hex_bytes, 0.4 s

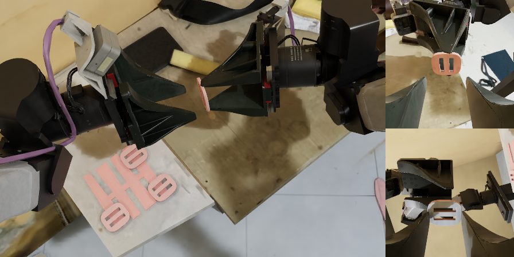R -22 529 295, -100 9 3, 8 96 -27, 41. L -64 526 280, 96 1 29, 28 -29 -91, 51. Camera 708, -8 91 41, 100 9 0

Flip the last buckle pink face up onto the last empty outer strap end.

7F78038007FE7EC8119947F580386C8098097E56DF
